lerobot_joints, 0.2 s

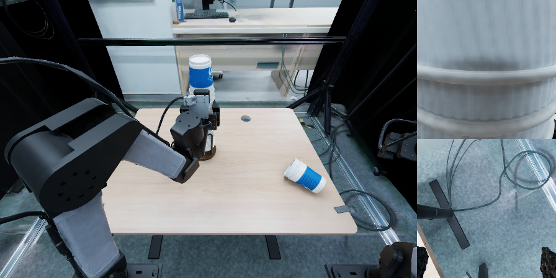R joints -28 69 54 -46 0 -1, 261 -451 151, 42 -23 -88, -48 -88 1, 93. L joints -35 104 42 71 -29 3, 435 107 224, 99 -10 13, -10 -99 3, 69. Camera -52 85 547, 70 1 -71, 0 -100 -1
{"right_j1.pos": -28.3, "right_j2.pos": 69.2, "right_j3.pos": 54.1, "right_j4.pos": -45.7, "right_j5.pos": -0.1, "right_j6.pos": -0.7, "right_grip.pos": 99, "left_j1.pos": -34.9, "left_j2.pos": 104.5, "left_j3.pos": 42.2, "left_j4.pos": 71.4, "left_j5.pos": -29.3, "left_j6.pos": 3.0, "left_grip.pos": 73}

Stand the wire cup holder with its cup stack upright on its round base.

{"right_j1.pos": -28.3, "right_j2.pos": 69.2, "right_j3.pos": 54.1, "right_j4.pos": -45.7, "right_j5.pos": -0.1, "right_j6.pos": -0.7, "right_grip.pos": 100, "left_j1.pos": -34.8, "left_j2.pos": 106.3, "left_j3.pos": 40.3, "left_j4.pos": 72.6, "left_j5.pos": -29.3, "left_j6.pos": 3.2, "left_grip.pos": 70}
